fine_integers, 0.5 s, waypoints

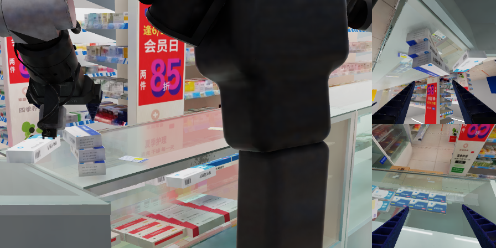R 345 -411 210, 77 32 -55, 39 -92 1, 103. L 122 406 122, 54 -35 -76, 54 84 -1, 76. Camera -759 676 297, 83 -51 -21, -53 -85 0
34537,-41087,20985,-25673,-5303,-13825,10328,12156,40646,12225,6829,23583,-2649,7606

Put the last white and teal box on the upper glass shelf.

34537,-41087,20985,-25673,-5303,-13826,10340,25007,47707,9767,7879,23478,-2791,8702
